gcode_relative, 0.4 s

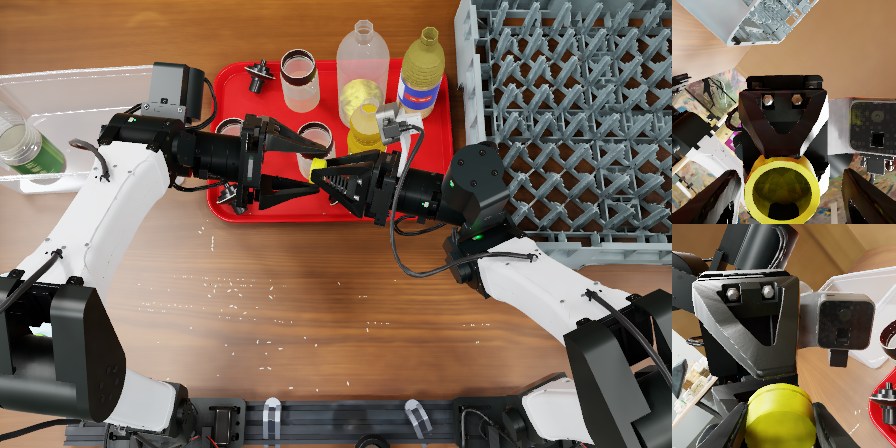R 298 30 237, 25 97 -2, 67 -18 -72, 31. L 302 44 242, -6 -98 -19, 69 -17 70, 52. Camera 18 5 889, 31 1 -95, -1 -100 -2

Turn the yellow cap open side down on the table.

T1 G91 G1 X-0.5 Y-11.6 Z0.4 A-0.3 B-0.8 C-2.8 S0.0
T2 G91 G1 X1.1 Y18.5 Z-9.2 A6.9 B-10.3 C-2.2 S51.6
